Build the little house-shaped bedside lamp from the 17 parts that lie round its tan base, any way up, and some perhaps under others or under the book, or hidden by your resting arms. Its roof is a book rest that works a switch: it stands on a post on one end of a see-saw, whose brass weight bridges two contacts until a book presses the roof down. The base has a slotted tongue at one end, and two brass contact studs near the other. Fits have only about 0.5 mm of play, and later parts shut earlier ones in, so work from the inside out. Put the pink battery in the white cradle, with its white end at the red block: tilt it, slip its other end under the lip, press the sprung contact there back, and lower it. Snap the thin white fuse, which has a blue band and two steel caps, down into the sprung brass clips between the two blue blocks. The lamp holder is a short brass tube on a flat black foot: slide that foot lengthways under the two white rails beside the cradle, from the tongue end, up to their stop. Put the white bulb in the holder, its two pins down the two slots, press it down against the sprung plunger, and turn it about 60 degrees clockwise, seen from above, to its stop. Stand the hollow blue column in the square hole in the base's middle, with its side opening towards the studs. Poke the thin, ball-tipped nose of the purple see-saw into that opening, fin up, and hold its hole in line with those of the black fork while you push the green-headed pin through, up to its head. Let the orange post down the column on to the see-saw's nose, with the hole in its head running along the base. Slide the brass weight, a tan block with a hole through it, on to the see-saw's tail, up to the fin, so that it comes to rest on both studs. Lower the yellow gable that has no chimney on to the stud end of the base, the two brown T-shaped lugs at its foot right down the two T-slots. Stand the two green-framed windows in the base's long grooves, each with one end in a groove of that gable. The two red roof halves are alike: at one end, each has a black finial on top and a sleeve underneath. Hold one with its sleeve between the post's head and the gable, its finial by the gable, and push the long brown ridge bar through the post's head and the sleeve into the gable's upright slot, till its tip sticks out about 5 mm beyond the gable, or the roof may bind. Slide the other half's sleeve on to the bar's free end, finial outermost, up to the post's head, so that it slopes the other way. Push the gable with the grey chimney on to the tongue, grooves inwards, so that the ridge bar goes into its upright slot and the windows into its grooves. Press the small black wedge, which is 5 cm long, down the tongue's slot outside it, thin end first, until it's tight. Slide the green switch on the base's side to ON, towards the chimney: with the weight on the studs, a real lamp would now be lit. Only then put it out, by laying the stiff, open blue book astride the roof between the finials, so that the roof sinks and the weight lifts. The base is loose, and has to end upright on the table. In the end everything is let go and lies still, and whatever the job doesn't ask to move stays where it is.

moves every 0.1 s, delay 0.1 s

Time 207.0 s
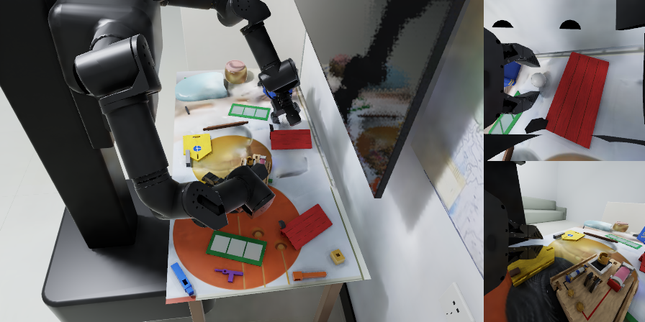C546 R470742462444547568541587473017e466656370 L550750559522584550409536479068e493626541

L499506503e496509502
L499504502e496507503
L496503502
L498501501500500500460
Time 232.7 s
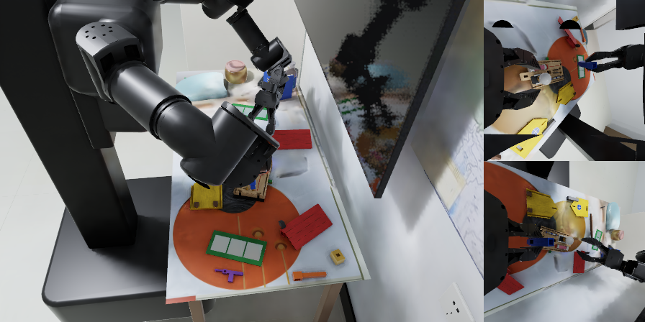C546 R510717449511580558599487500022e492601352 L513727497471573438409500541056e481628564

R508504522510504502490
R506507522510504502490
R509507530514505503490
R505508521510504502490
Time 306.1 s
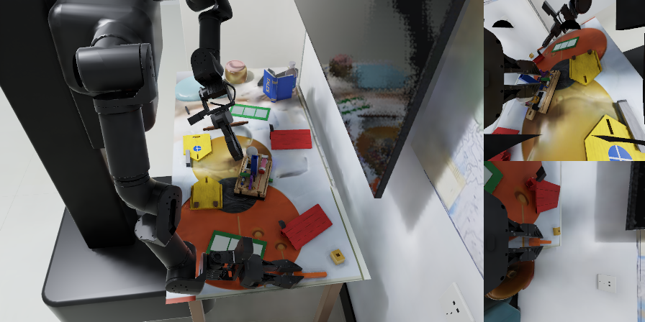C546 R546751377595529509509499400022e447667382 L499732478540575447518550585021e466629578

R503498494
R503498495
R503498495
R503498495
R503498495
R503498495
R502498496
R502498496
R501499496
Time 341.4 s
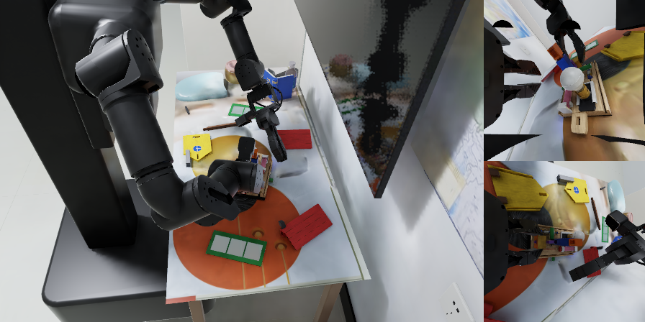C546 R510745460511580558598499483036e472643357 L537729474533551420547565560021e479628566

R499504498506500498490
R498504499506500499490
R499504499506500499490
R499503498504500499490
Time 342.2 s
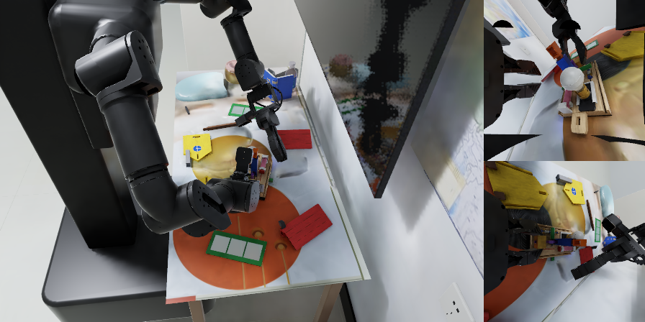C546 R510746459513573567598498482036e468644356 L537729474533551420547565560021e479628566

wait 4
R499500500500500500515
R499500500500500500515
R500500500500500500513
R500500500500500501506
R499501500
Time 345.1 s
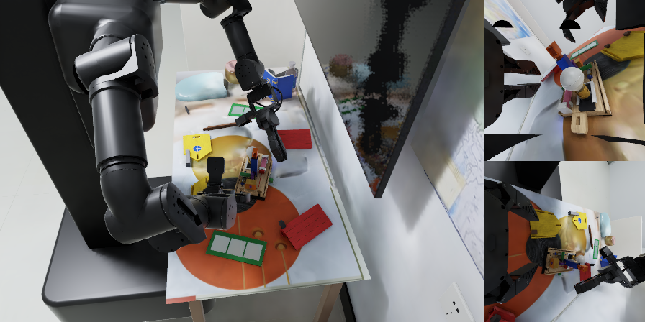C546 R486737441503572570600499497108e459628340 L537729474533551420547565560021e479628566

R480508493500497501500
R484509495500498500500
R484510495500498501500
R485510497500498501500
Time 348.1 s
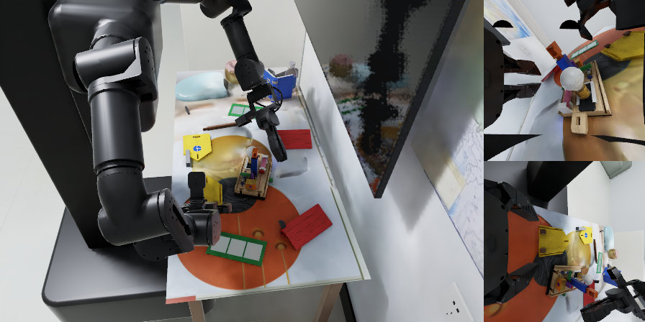C546 R472746437496571570600500506108e455632341 L537729474533551420547565560021e479628566

R493506520
R496509516
R499510510
R498509507
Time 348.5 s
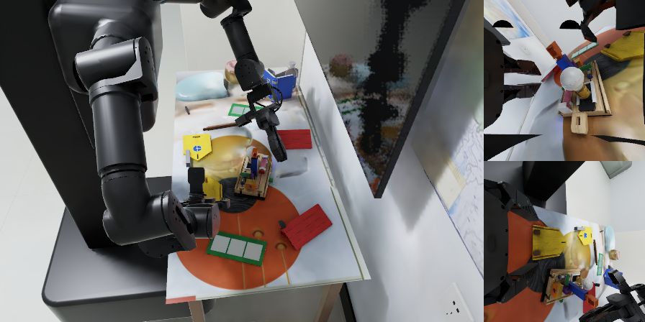C546 R470748443495571570600501506108e456636343 L537729474533551420547565560021e479628566

R498507506
R498506505
R498505504
R498504503
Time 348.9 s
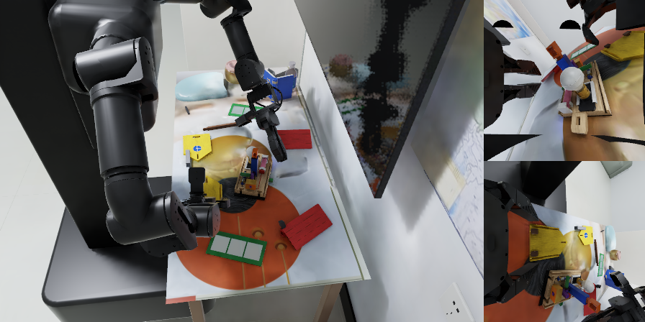C546 R470750445495571570600501506108e456638345 L537729474533551420547565560021e479628566

R498504503
R498505503
R498505504
R498503502
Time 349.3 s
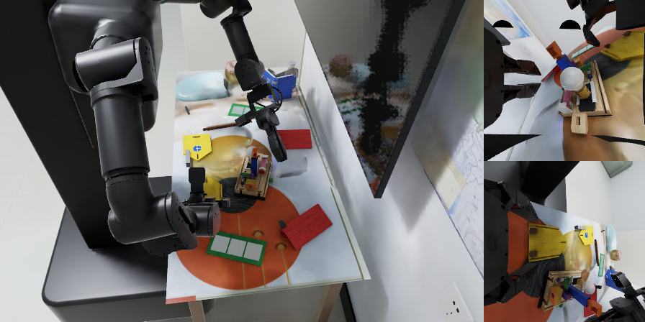C546 R470752447495571570600501506108e456640346 L537729474533551420547565560021e479628566

R498502501
R498502500500499500460
R498501500500499500460
R499500501500500500460
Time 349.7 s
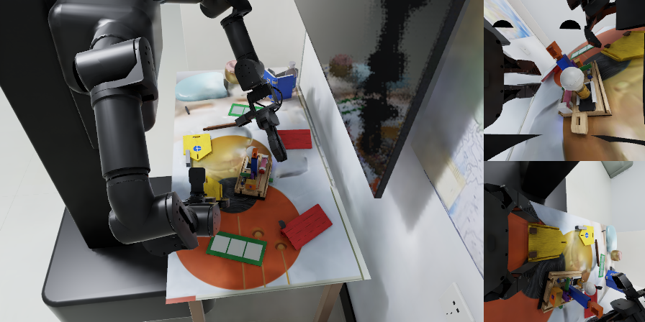C546 R470752447495571570600501506097e456640347 L537729474533551420547565560021e479628566

R499500501500500500460
R499500500500500500460
R499500500500500500460
R499500501500500500460
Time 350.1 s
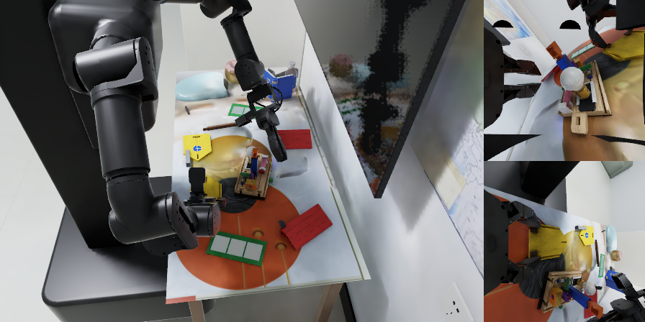C546 R470752447495571570600501506082e456640347 L537729474533551420547565560021e479628566

R499500501
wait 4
R499498500 L506486501500499501506
R499495500 L513473502500499503506
R500493499 L520463503500499503505
R501490499 L515461504500498505500
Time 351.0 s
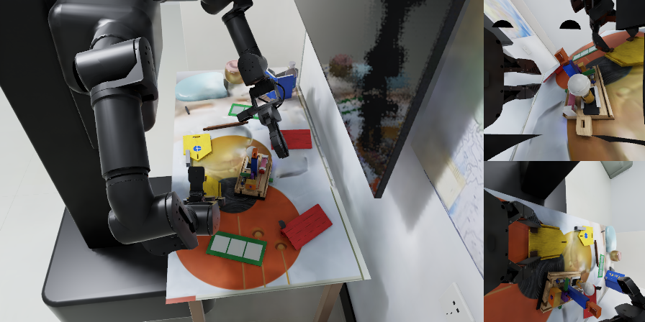C546 R469751447495571570600501507082e456640346 L539723475532552421544566561026e480624567

R501487500 L508461505500498509500
R502485500 L505462505500498509500
R503481500 L502460505500497512500
R504477500 L494460507501497516500
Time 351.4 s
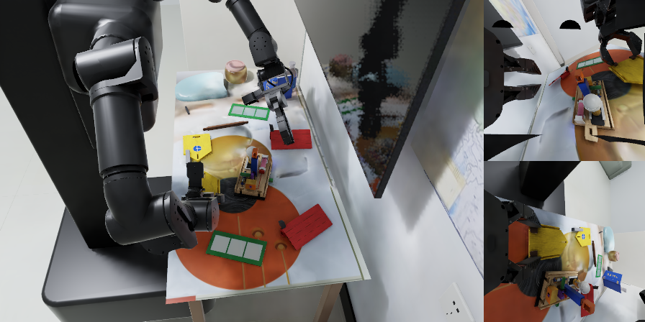C546 R468746447495571570600501507082e456636344 L541709477526556422531572562027e481614570

R509469504506500503490 L492461507501497516500
R514463507511501507490 L489464507501496516500
R521467506513502507490 L485471507501496517500e501477502
R521472506514501508490 L483474507501496517500e501480501
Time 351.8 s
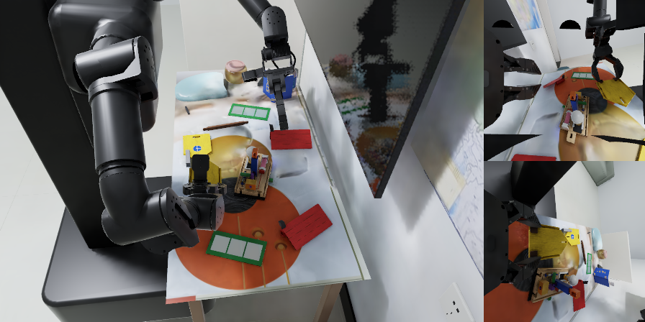C546 R471733450490563577599508507082e457632341 L535695479515562423508577564027e481605572

R520476507513501508490 L479481508502497517500
R520476509513501508490 L477483508501497517500
R519476509514501508490e498513507 L475488508501496517500
R520478508514502508490e498515509 L472492508501496517500
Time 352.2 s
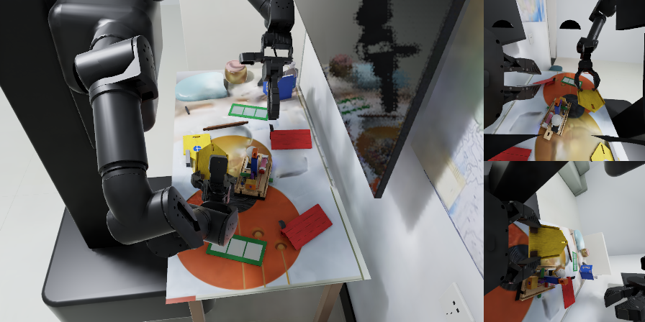C546 R479721453482542589597521509082e458634343 L525686481501565424482575564027e480600573

R517481508513502508490 L466501506501497516500
R514484507512501507490 L465507505501497514500
R512487505509501505490 L471508504501498511500
R511490504507501504490 L477513502501499507500
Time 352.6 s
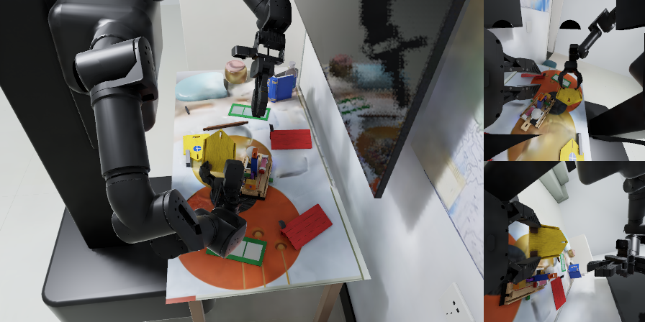C546 R484714456480524595595530512082e458639347 L512687482490565425464568564027e478600576

R510491504507501504490 L480516500500499504500
R510492504506501503490 L481516500500499503500
R508493503504501502490 L485513500500499503500
R507494503504501501490 L489510500
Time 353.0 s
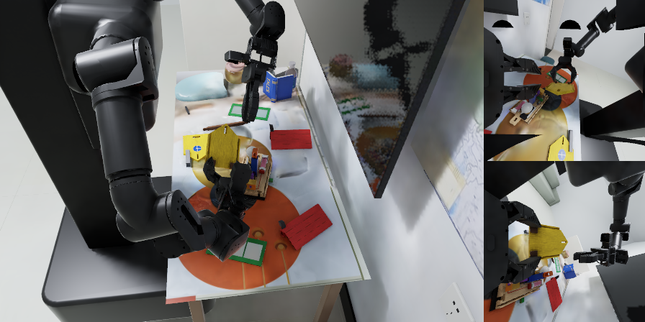C546 R486711458480515597593535514082e458642349 L505693482488565425461566563027e477602577

R506494502504500501490 L491509501
R504497501 L494506501500500501500
R506497502503501502490 L497502500
R508496503505501503490 L499500500
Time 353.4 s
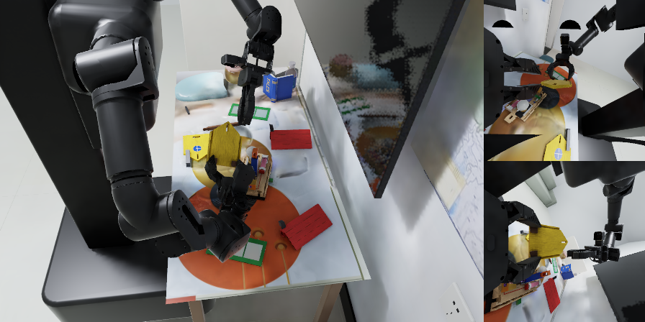C546 R488710458480511597592537515082e459644351 L503695482488565425460566563027e476604577

R508497504506501503490
R508497503505501503490
R507497503505501503490
R505498502504500502490
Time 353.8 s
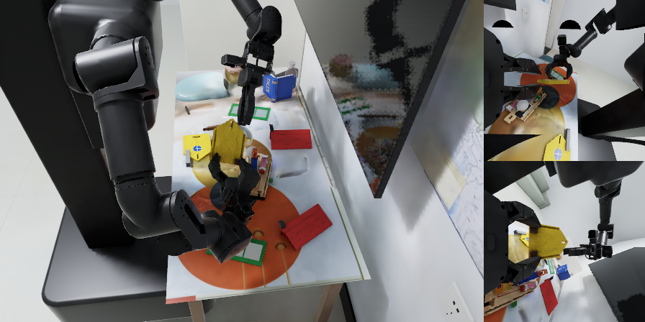C546 R490708460480503598590540517082e459647354 L503695482488565425460566563027e476604577

R503500501
R502500500
R502499500
R502498500
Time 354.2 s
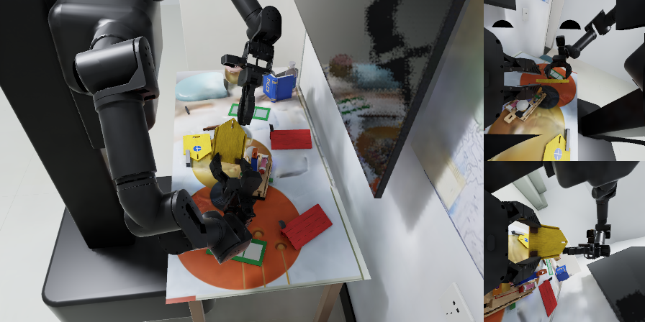C546 R490708460480501598590540518082e459649356 L503695482487565425460566563027e476604577

R502498500
R502498500
R502499500
R502499500
R502499500
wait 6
L499505495
L497509491
L496509491
L497507492500501501500
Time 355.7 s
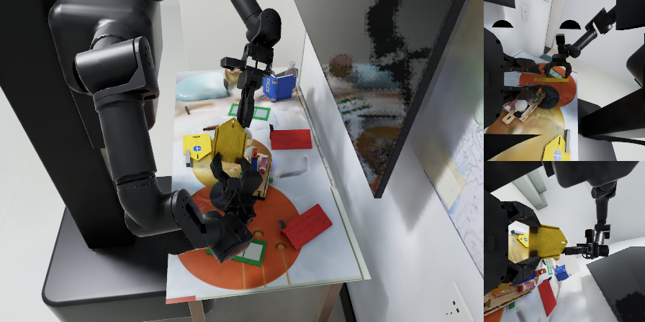C546 R491708460480500598590540518082e459649356 L502697481487565425460566564027e477605576

L498507492
L499506493
L499506494
L500505494
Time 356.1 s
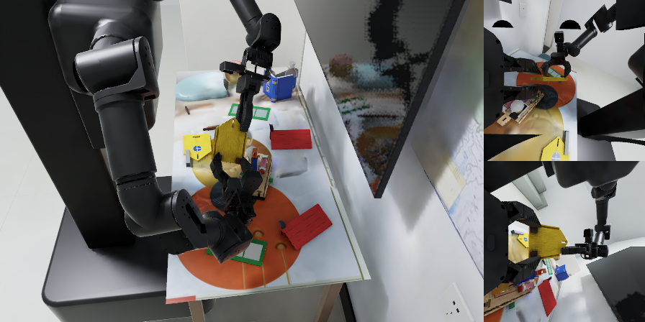C546 R491708460480500598590540518082e459649356 L501700478486565425459565564027e479606574

L499505494501501500500
L499505494
L500503496
L500502498
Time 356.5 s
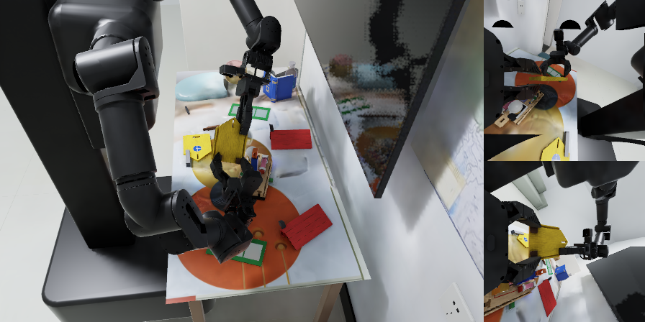C546 R491708460480500598590540518082e459649356 L500701476486566426460565565027e480607573

L501501498
L501501498499500500472
L501500499499500500472
L501500499500500500481
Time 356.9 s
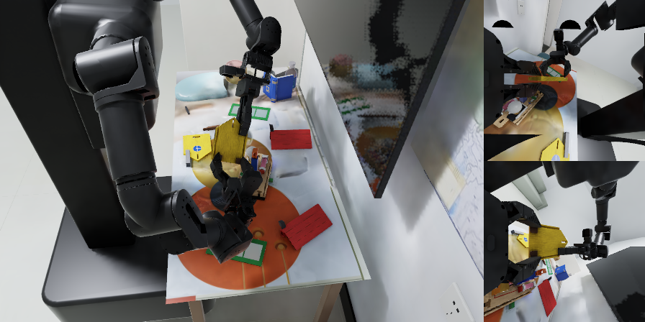C546 R491708460480500598590540518082e459649356 L500701476486565425460565564015e480607573

L500502500501500499491
L500502500501500499491
L500501500500501500491
hold
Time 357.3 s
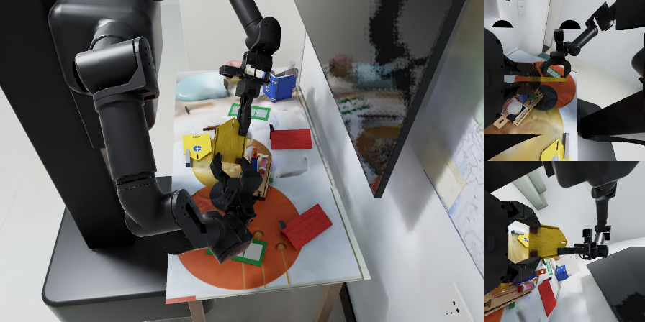C546 R491708460480500598590540518082e459649356 L501701476486565425460565564010e480607573

hold
hold
hold
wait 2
R499500500500500500515
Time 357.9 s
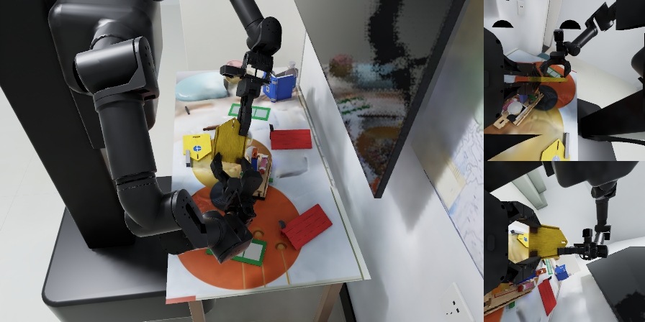C546 R491708460480500598590540518082e459649356 L501701476486565425460565564010e480607573

R499500500500500500515
R499500500500500500513
R500501499499500500507
hold
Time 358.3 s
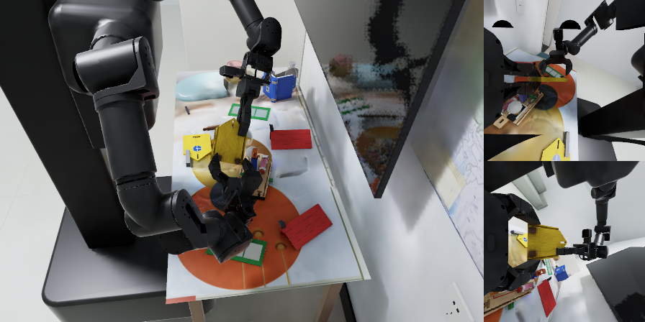C546 R491708460480500598590540518095e459649356 L500702476485565426460565565010e480607573

hold
R500502500
R501502500
hold
hold
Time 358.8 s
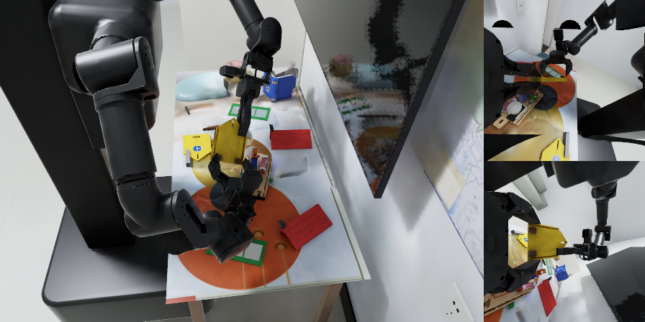C546 R491708460480501598590540518096e459648355 L500702476485565426460565565010e480607573

R501501495
R501501491
R504501483
R505500478
R506501471 L501487498502493502491
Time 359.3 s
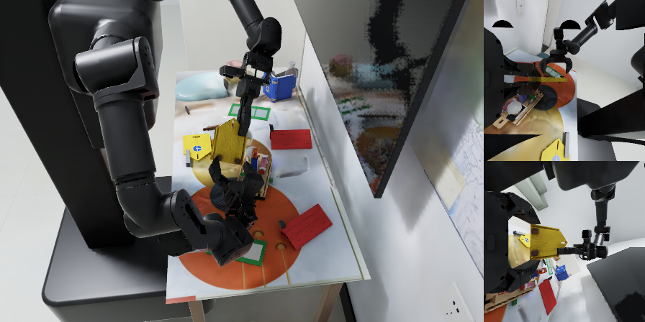C546 R492708454479501598590540519096e459647354 L500702476485565425460565565010e479606574

R507501466 L501473496503487505491
R502496464499503504500 L497476494503486506491
R496490466499506508500 L497487494503487505491
R491491474499504507500 L496494496502491504491
